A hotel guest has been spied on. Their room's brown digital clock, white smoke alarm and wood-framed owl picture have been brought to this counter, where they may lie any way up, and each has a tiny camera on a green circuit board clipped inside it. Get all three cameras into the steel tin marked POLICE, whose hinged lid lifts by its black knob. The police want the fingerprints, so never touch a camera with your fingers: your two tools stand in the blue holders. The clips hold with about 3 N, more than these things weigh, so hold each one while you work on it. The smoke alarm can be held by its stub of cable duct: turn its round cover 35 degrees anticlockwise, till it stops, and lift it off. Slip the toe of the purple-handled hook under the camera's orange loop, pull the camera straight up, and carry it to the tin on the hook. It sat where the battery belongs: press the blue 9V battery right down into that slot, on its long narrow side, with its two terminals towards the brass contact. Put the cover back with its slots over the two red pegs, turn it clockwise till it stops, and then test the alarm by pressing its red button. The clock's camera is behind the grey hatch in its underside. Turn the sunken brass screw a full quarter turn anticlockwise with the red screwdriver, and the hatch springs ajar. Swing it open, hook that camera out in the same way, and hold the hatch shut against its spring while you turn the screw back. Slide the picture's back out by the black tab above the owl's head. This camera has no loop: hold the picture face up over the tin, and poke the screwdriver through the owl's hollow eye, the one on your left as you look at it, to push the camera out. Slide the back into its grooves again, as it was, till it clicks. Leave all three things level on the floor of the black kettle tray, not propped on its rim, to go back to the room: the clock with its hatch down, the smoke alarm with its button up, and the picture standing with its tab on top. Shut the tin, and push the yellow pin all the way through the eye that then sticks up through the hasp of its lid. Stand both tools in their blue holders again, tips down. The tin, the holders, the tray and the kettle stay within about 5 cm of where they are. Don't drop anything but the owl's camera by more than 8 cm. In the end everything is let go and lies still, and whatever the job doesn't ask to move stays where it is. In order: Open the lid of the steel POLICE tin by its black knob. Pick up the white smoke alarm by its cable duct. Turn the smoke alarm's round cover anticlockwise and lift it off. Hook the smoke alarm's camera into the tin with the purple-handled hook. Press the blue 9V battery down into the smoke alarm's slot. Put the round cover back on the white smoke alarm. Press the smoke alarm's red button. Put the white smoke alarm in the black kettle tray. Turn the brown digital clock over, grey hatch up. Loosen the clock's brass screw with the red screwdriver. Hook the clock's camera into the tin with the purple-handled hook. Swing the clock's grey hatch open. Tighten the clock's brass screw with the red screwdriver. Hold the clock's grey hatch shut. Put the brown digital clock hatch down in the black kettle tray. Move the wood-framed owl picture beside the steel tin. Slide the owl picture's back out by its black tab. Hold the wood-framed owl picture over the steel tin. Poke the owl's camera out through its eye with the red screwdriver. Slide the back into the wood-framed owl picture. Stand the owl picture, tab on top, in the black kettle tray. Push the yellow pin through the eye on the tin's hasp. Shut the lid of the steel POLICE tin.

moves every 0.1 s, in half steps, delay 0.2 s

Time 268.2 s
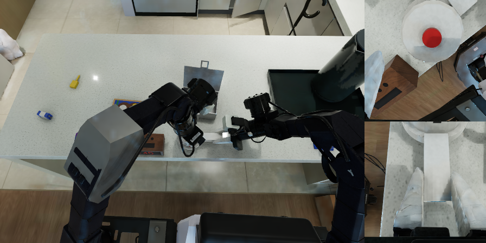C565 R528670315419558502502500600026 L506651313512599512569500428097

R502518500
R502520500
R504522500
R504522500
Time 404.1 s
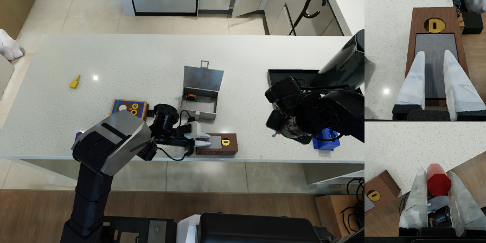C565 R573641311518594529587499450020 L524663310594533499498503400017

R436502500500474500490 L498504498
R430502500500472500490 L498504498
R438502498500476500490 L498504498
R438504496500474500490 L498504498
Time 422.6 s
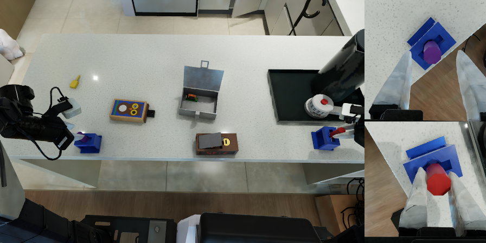C565 R625658314469593517545498589020 L421648312526593525571500429041

R498506500
R498504500
R498504500
R498504500
R498504500
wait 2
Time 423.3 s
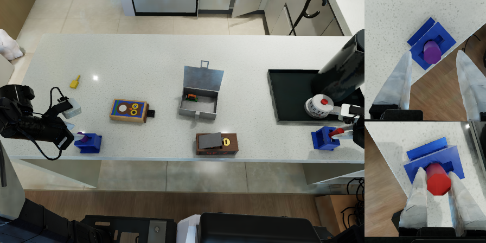C565 R625659314469593517545499589020 L421648312526593525571500429041

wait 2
R500500500498500500523 L502522502
R500500500498500500523 L504544504502500498500
R500470500500500500519 L506554500
R502438500 L504554496
R504444504 L504534496
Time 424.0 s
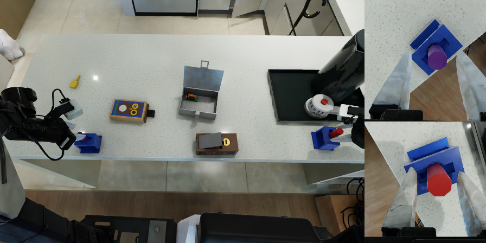C565 R625659313468594515545500589040 L421653313525593528571502429041

R498442506 L506516496498500500460
R492438502 L504504500498500500460
R468442508510504501482 L504502500498502500473
R445452511518506503482 L504500500500502500481
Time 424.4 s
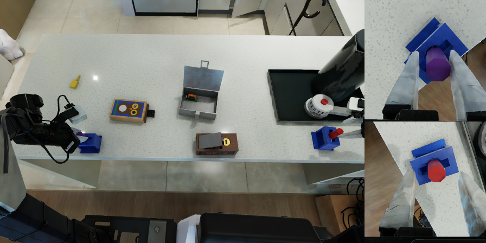C565 R624649313468594515545501589042 L421658313526593527571500430023

R430464506518502507472 L504502500500502500481
R432472506517500509481 L502500500500502500481
R433488514517502511492
R429500522519502515500
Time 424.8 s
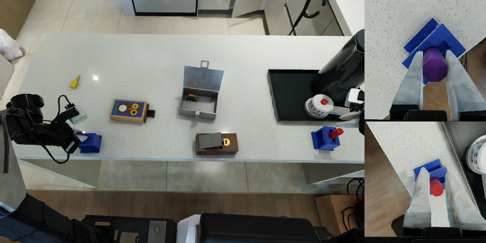C565 R614640316466590526548493588010 L421658313526593527571500429020

R427508525519500517500
R427514521517500517500
R427518519515498519500
R427520517513496519500
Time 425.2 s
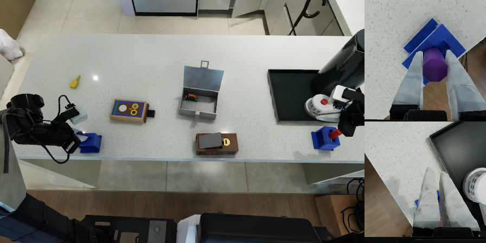C565 R601640321458582538551487585004 L421658313526593527571500429020

R426518507511496521500
R424514497511494523500
R423512491511494523500
R425512485509492521500
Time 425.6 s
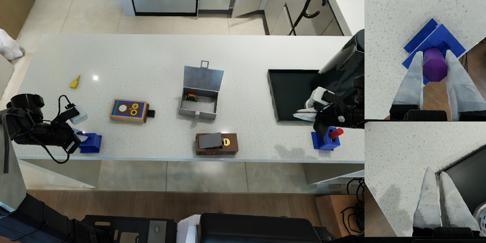C565 R585644324444570545552487585004 L421658313526593527571500429020

R426514477507488522500
R428512474507488524500
R428520474505490522500
R428526476503490520500
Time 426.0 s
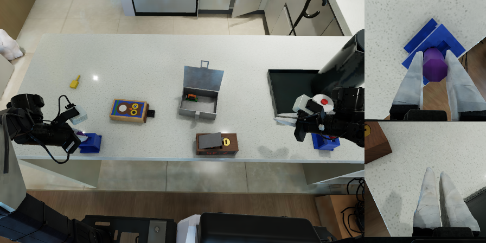C565 R570646322431557546549489587004 L422658313526593526571500429020

R428530476501488518500
R457524483499492510500
R459526485499492510500
R449530487501492514500
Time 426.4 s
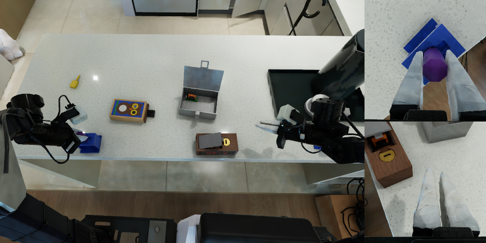C565 R559650318423548543545492589004 L422658313526593526570500429020

R439540482499490514500
R459534483497492508500
R469522482498494506500
R473514484498494508500
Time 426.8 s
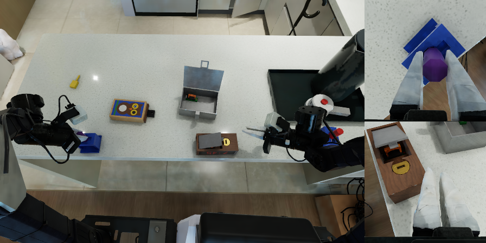C565 R550655316418541539541495591004 L422658313526593526570500429020

R471516482498494508500
R477518483498496506500
R481514485
R485510489498496502500
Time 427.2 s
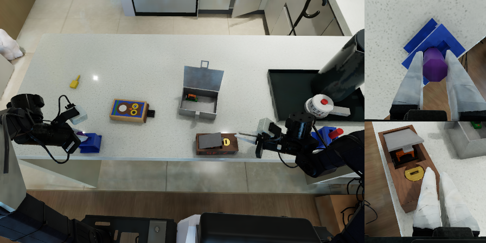C565 R544658313414536536538497593004 L422658313526593526570500429019

R487508491
R490508493498498504500
R487508491
R488510493498498504500
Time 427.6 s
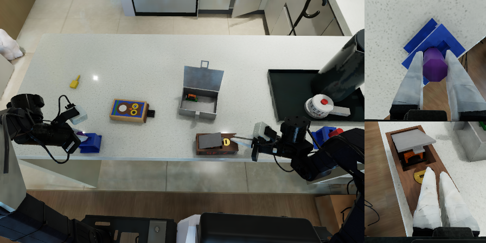C565 R541659311413535535536498593004 L422658313526593526570500429019

R492504495
R498504498
hold
hold
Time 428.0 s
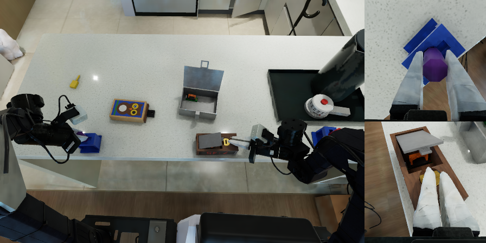C565 R540661310412533534535499593004 L422658313526593526570500429020

R482508499498498500500
R466516498
R458516499
R458508501
R462488502
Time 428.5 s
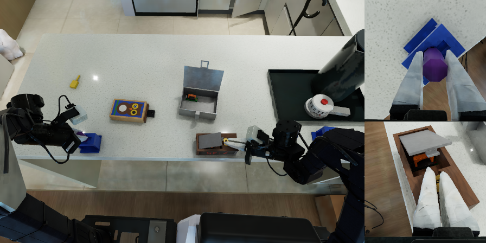C565 R536663309412534532535501594004 L422658313526593526570500429020

R466476502
R468462502
R468454502
R462452502
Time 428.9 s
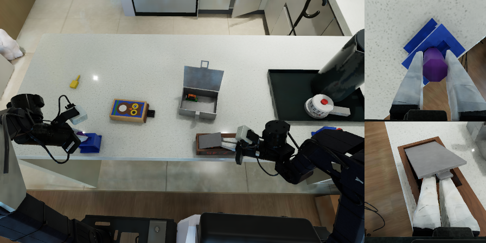C565 R528661309412535532535501594004 L422658313526593526570500429020

R458456503
R454464501
R452470501
R452482501
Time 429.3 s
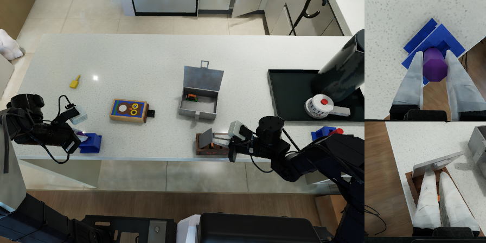C565 R522654310412534532535501594004 L422658313526593526570500429020

R458490501
R466496500
R480502499
R484504501
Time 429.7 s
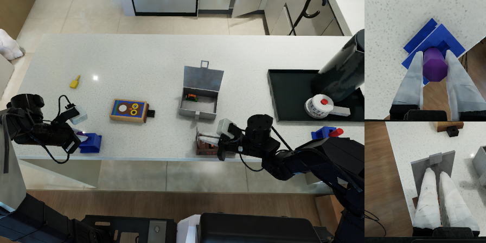C565 R514651310412533533535500594004 L422658313526593526570500429020

R484506503
R482508501
R482506501
R484506501
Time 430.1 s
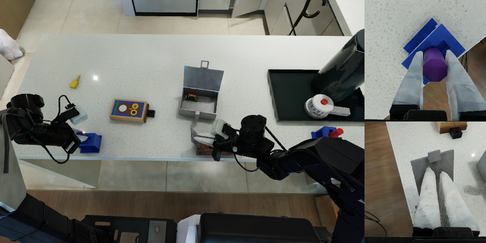C565 R510652310412534532534500594004 L422658313526593526570500429020

R484504501
R488502501
R492500502
R496498502
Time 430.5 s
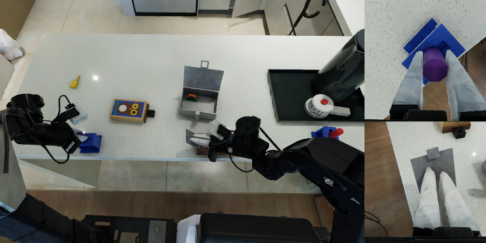C565 R508654309412534532534500594004 L422658313526593526570500429020

hold
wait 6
R528488492 L502486504
R553478485 L502470506
R550478491 L502472508
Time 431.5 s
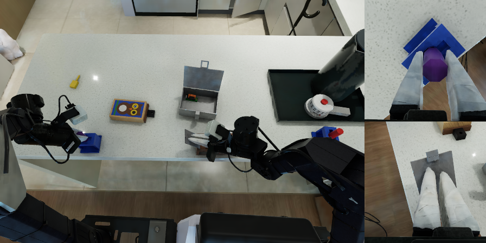C565 R508653309411534532534501594004 L422658312527593526570499429020

R540474498500500498513 L500464506
R534470496500496496513 L500454502
R530470500500496498534 L498444506
R520476505500498500527 L496442506
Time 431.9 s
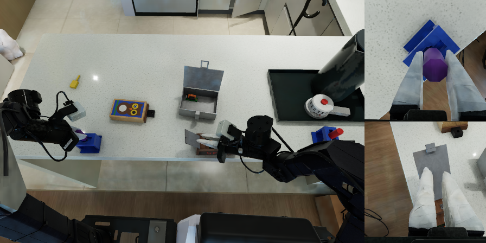C565 R515648307411535530533501595015 L422652313527593524570498429020

R514484505500498498540 L496442504
R514484503502498498529 L498440504
R514480503502498500540 L503450510
R516482503500498500528 L509462513502500502490
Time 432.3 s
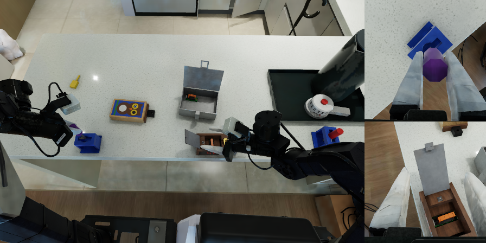C565 R518645307411536528531501595066 L422643313527593524570498429020

R540498506500490496514 L528478526498500502490
R565510508502484494500 L544488537496502504490
R563514514498492494500 L542496531498504504490
R555524513498494494500 L548494531498506502490
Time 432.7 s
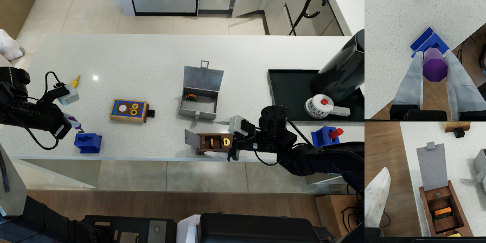C565 R524645307410537521522499598093 L427638317526594523571498430020

R551536507500488494500 L556492537496504504490
R557546509498490494500 L567492542496504504490
R557552509496490494500 L574494535
R555550509496490494500 L574492529500504504490
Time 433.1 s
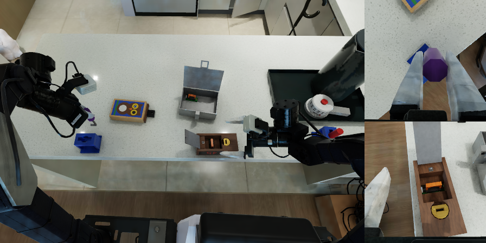C565 R533649308410540515515498599093 L435637323524595520571497429020

R555550509496490494500 L576492527500504504490
R555550509496490494500 L578492523
R557550509494490494500 L579496517502504502490
R555548509494490494500 L579496513
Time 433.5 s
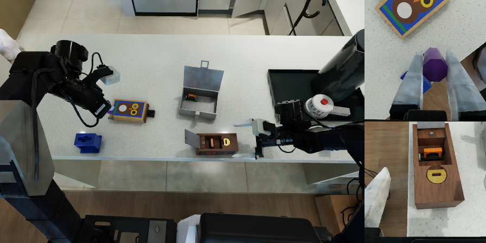C565 R542659308410544506506498600093 L449637328523596518570497429020

R535528508496496498500 L581496511
R514510505 L581498509502504502490
R504498500 L581498507
L580500503
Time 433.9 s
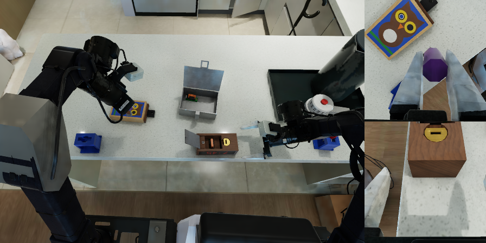C565 R550667309412547500500501600093 L465637331521596518570498429020

L580502499504502502490
L580504497
L582504495
L580506493
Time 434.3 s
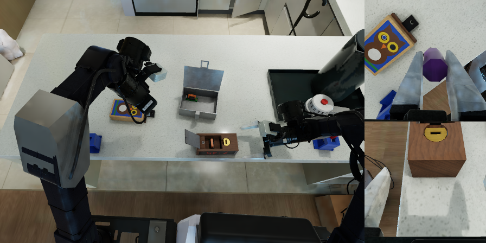C565 R550667309411547500500501600093 L478638331520596518570499429020

L579506489504502498490
L579506485506502498490
L577506481506502498490
L577506477506502498490
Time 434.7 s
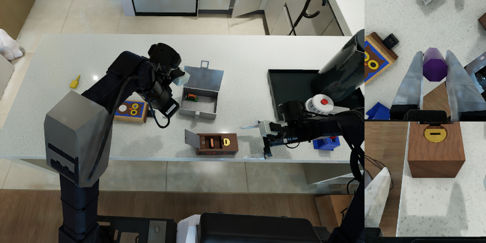C565 R550666309411546500500500600093 L493640329520596519570499429020

L577506475506502496490
L576504471504502496490
L574504469504502496490
L572504465506502496490
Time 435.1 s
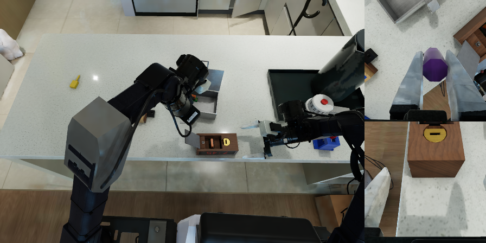C565 R550666310411546500500500600093 L507642325521595521570500429020

L572504461506502496490
L566502462504502496490
L545502475
L535500482
